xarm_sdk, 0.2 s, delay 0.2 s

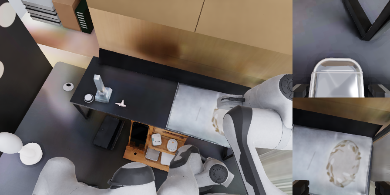R 330 -313 433, 23 -1 -97, -2 -100 0, 78. L 195 -310 16, 25 -16 -96, -54 -84 0, 68. Camera 8 6 1133, 43 2 -90, 8 -100 1
right.set_servo_cartesian([330.1, -313.3, 433.3, 179.9, -13.5, -1.1])
right.set_gripper_position(847)
left.set_servo_cartesian([194.6, -309.6, 16.4, 179.8, -17.1, -32.7])
left.set_gripper_position(737)

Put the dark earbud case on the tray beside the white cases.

right.set_gripper_position(850)
left.set_servo_cartesian([193.7, -306.7, 18.0, 180.3, -17.1, -32.9])
left.set_gripper_position(553)
